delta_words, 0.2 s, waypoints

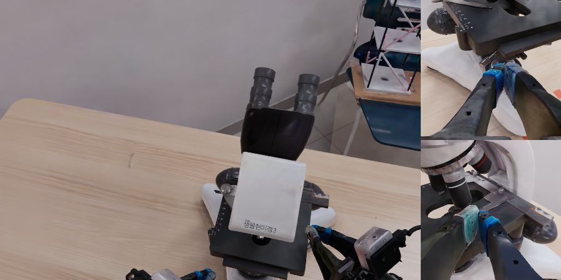R 147 578 323, -60 7 80, 80 -1 60, 0. L -1 620 275, 64 14 75, 76 -1 -65, 0. Camera 798, 0 76 65, 100 0 0

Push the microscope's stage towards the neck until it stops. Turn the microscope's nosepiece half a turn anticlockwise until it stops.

R left 17 down 1 near 12 cw 3 L right 0
